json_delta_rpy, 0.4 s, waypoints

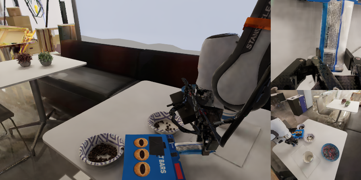R 401 32 49, -2 -2 -100, 61 -79 0, 43. Camera 324 506 445, 53 -74 -41, -81 -58 -1

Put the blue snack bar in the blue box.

{"arm": {"position": {"x": 2.3, "y": 5.3, "z": 23.9}, "rotation": {"roll": -0.4, "pitch": 0.7, "yaw": -0.5}, "grip": 0.03}}
